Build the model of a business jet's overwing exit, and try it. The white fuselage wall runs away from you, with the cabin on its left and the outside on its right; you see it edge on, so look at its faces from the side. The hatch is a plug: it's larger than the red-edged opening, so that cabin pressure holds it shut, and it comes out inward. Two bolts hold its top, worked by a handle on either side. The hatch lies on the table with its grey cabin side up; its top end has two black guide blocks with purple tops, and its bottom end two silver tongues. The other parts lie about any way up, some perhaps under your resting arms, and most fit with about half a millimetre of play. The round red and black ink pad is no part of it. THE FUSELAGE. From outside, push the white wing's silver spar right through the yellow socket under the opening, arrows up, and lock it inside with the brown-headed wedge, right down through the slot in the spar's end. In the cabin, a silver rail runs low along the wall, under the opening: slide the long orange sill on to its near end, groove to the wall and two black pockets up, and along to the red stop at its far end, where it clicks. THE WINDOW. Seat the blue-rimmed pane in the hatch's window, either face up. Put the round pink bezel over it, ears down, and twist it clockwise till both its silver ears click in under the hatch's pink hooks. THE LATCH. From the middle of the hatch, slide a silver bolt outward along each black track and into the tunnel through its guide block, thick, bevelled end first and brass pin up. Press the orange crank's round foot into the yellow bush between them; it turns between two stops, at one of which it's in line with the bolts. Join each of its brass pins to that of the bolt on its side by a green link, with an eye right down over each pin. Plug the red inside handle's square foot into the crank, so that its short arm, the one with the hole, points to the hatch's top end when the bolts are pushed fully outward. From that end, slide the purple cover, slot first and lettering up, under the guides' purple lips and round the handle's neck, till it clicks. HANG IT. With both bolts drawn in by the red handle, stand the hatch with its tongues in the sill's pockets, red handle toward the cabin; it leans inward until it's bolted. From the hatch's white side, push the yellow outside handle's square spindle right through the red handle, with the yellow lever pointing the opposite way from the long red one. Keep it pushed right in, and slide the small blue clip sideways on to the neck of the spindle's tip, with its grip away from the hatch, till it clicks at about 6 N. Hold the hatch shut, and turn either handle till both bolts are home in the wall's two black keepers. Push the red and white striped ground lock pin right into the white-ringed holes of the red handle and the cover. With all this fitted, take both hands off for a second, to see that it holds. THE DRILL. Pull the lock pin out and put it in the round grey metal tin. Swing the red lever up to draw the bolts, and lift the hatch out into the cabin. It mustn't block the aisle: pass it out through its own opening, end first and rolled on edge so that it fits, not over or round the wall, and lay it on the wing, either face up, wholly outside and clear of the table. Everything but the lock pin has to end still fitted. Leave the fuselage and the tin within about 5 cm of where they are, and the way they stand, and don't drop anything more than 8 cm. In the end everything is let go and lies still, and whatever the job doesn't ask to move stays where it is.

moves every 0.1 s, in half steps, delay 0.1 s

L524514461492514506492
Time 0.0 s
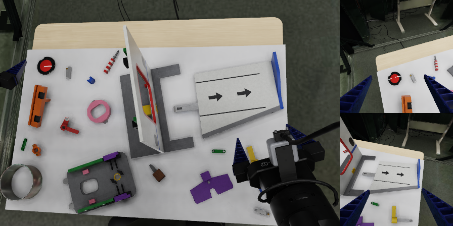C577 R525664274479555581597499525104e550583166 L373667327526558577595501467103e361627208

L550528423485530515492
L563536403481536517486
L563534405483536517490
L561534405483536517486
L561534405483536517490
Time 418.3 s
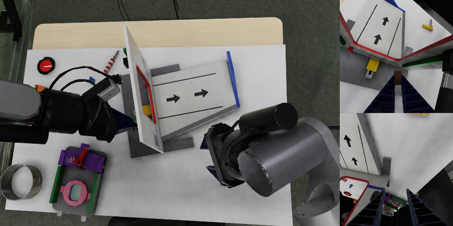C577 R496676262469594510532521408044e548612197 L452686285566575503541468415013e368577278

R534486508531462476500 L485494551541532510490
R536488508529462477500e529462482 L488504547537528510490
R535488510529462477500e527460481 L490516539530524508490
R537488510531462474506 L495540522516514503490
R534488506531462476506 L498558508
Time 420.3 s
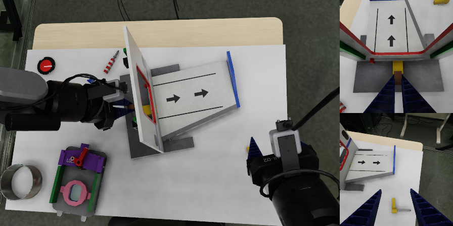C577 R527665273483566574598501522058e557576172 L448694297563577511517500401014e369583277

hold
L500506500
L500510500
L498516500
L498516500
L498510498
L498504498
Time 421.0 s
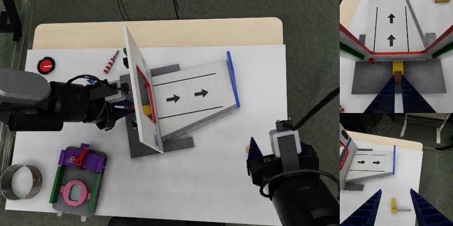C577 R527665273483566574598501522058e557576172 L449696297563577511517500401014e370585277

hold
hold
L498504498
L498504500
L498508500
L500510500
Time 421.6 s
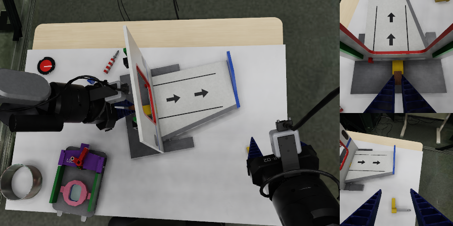C577 R527665273483566574598501522058e557576172 L449697297563577511517500401014e370586277

L500512498
L500512500
L500512500
L498512500
L498512500
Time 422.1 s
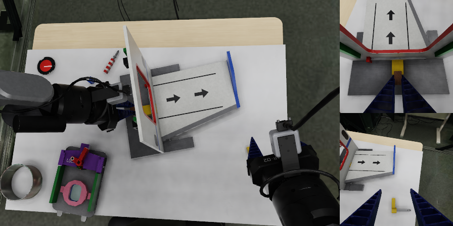C577 R527665273483566574598501522058e557576172 L449699296563577511517500401014e371588276

L498514500
L500514500
L498512500
L498512500
L498514500
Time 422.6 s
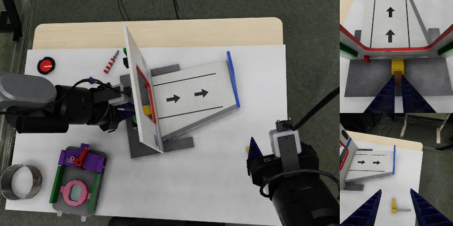C577 R527665273483566574598501522058e557576172 L449702297563577511517500401014e371591275

L498510500
L498506500
L500500500
hold
hold
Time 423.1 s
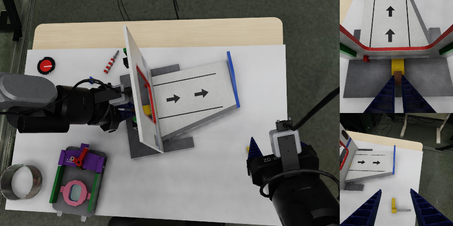C577 R527665273483566574598501522058e557576172 L449703297563577511517500401014e371592275

hold
hold
L500500500500500500514
L500500500500500500506
hold
hold
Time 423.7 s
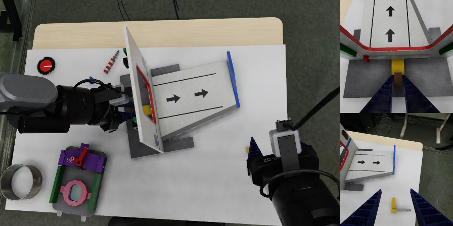C577 R527665273483566574598501522058e557576172 L449703297563577511517500401021e371591275

hold
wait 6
L484484497
L470466496
L460466500506488498500
L462472502510478495500
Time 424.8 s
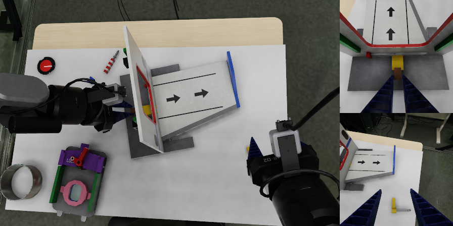C577 R527665273483566574598501522058e557576172 L445699297563577513518501402019e368588275

L462486494504462504500
L462494500499452512500
L464496496479466519500
L458498500463478524500e548428546
L461492516469478522500e536444530
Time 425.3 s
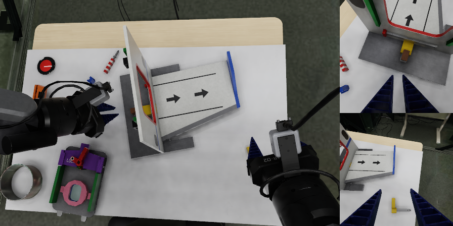C577 R527665273483566574598501522058e557576172 L435697296548584525548499412019e362584274

L457498512471468518500
L457498512483456517505
L455496516497450518505
L460498502501448516505e463546474
L462500502501448514500e464556470
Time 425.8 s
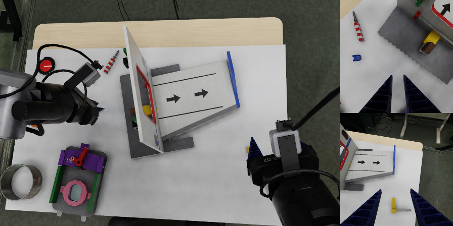C577 R527665273483566574598501522058e557576172 L423696298525594524576496436024e366578277

L464500500503446510500
L464498506509446512500
L466500502511448511500
L470502502510448509500e505546482
L466502504514448507500e505550480
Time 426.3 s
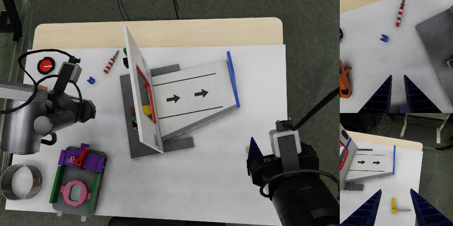C577 R527665273483566574598501522058e557576172 L413696299499593536598509480025e363589273

L466502502516448505500
L466500502518448507505
L466500504520448507505
L466502504522450505500
L464502504522450505500
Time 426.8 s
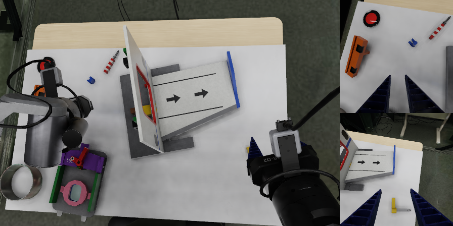C577 R527665273483566574598501522058e557576172 L405695300476587544596514525029e367599269

L466504504524452505500
L466504506526452505500e527546475
L464506502528452505500e529544473
L464508502530452504500
L464510502532456504500
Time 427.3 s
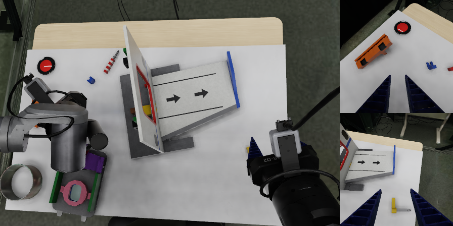C577 R527665273483566574598501522058e557576172 L397696302453574548575505566030e374609264

L462512502534456504500
L462514500534456504505
L462512502536456504505
L462512502538458506500
L462514502538460508500
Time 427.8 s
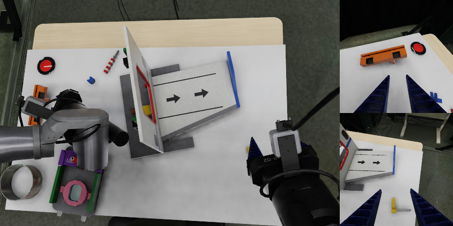C577 R527665273483566574598501522058e557576172 L388699303430556545540478589034e385618258

L474510499522476505500
L486502499504492502500
L494500500
L496500500
hold
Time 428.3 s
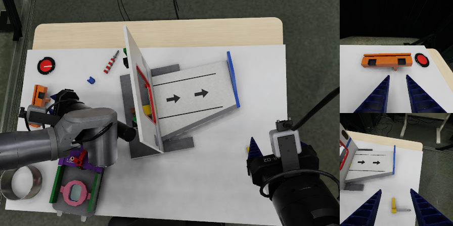C577 R527665273483566574598501522058e557576172 L385700303423548542528468590034e393621255

hold
hold
hold
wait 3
L486520507502502498490
L479536511502502498490
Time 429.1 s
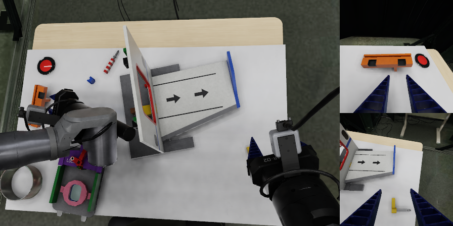C577 R527665273483566574598501522058e557576172 L385701304423549542528467590033e393621254

L472536509500500500494
L480526509500500498495
L482520509
L484516509
L488512507
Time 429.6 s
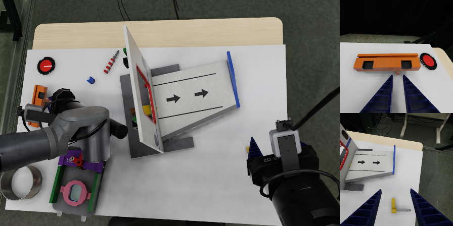C577 R527665273483566574598501522058e557576172 L379708306424550542528467590021e394622253

L492510504
L490508505
L490508506
L490508506
L492506504
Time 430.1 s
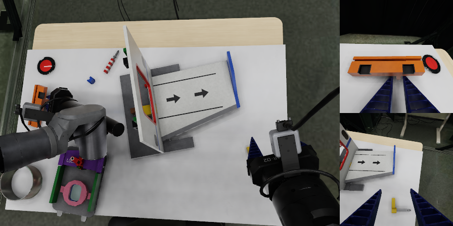C577 R527665273483566574598501522058e557576172 L376711308424550542527466590021e395622253

L498502502
hold
hold
hold
hold
hold
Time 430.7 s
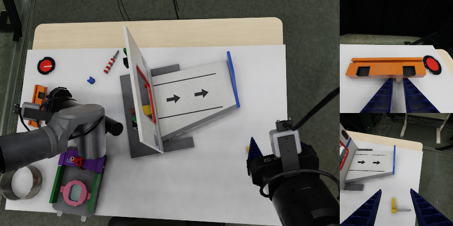C577 R527665273483566574598501522058e557576172 L375711308424550542528466590021e395622252

hold
hold
L500502500500502500480
L500502500500502500480
L500500500500500500491
L498500500500500500494
